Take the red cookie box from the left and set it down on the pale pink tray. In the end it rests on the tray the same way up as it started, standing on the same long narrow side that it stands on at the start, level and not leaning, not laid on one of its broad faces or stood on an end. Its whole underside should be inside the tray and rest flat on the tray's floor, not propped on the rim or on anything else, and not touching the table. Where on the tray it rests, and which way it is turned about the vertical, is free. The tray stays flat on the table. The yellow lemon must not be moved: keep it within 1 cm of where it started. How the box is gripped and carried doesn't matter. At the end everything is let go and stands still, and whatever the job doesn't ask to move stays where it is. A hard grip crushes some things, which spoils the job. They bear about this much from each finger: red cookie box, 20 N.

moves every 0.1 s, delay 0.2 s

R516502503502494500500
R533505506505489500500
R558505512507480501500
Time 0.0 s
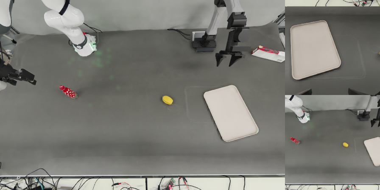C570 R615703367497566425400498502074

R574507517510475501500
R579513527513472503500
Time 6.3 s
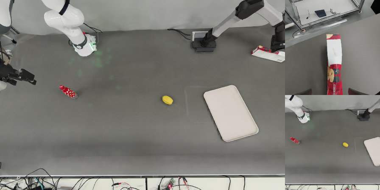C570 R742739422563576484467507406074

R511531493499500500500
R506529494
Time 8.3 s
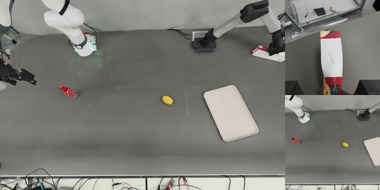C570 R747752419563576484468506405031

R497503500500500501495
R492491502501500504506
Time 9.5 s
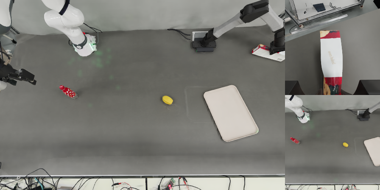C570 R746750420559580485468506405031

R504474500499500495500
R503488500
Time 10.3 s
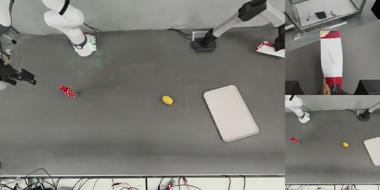C570 R747738419563576484468506405031

R499509500
R499509500
R499508501
R499508500
R491507489500501501500
R484505478500502501500
R469503459500507500500
R459496443499510498500
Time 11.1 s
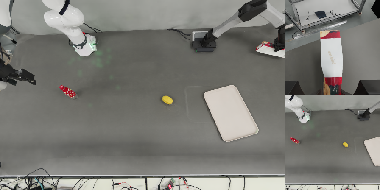C570 R746740419562577484468506406031

R453486435498513496500
R456473432496513492500
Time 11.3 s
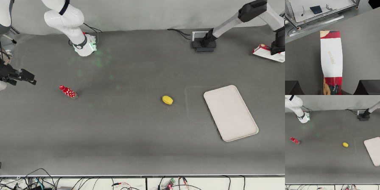C570 R739745412557580482462506408031

R460466433495514490500
R461468435495514490500
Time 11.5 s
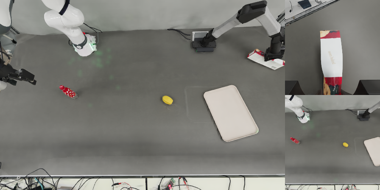C570 R731749404552583479455505411031

R460473436495515491500
R458478436495515493500
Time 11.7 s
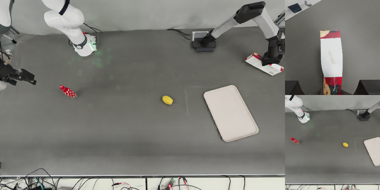C570 R722747393550582473446505416031

R456479436495516493500
R456478436495516494500
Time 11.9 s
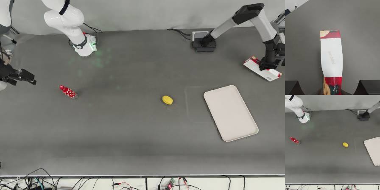C570 R711746379547581466436505424031

R456479435495516494500
R458479434494516495500
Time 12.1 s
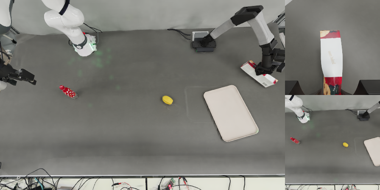C570 R704746372544582462429505429031

R459480431495516495500
R459486432497515497500
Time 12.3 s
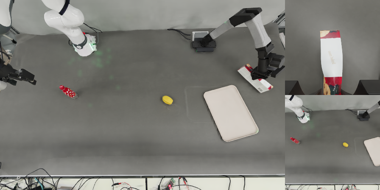C570 R694745362539581457422505438031

R455493436499515499500
R452496439501514500500
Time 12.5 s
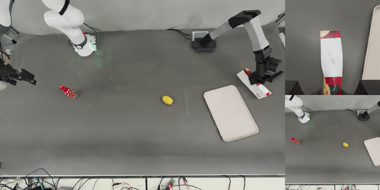C570 R684742348535579449414505449031

R452496441501513500500
R453494440500512499500
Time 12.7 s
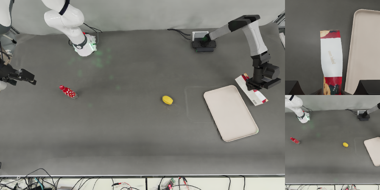C570 R675742337530578446410505457031

R459495443498508499500
R465498446496505498500
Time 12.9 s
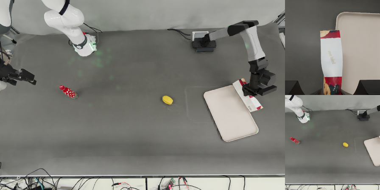C570 R667742327525579443406505466031

R477506460497502498500
R487513472497500498500
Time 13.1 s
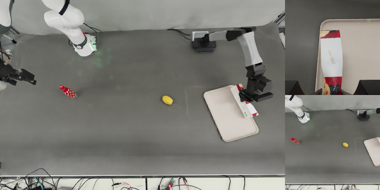C570 R658742317521577440404505473031

R497516487499498499500
R502514493499497499500
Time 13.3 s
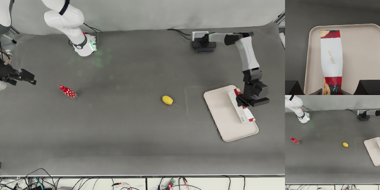C570 R653744311519577439403505476031

R505508494497496498500
R505506495497496498500
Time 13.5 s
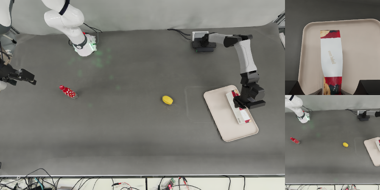C570 R652749310518578441403505477031

R505505495497497499500
R504503496497497499500
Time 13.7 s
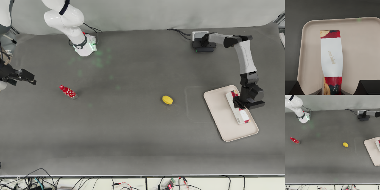C570 R652750310519578441403506476031

R504503496498497499500
R504503497498497499500
